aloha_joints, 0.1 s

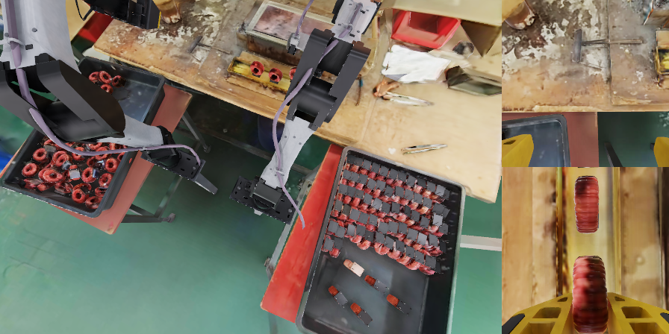R joints -3 124 110 -79 -27 -95, 410 -118 104, -4 46 -89, 100 3 -2, 18. L joints 36 75 85 -71 22 32, 270 296 269, 58 -3 -82, -1 -100 2, 80. Camera -77 -168 654, 23 12 -96, 41 -91 -1
[0.636, 1.305, 1.476, -1.244, 0.377, 0.552, 0.85, -0.057, 2.168, 1.913, -1.382, -0.463, -1.666, 0.19]

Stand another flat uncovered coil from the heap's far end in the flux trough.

[0.641, 1.311, 1.472, -1.245, 0.358, 0.555, 0.86, -0.057, 2.168, 1.913, -1.382, -0.463, -1.666, 0.00]
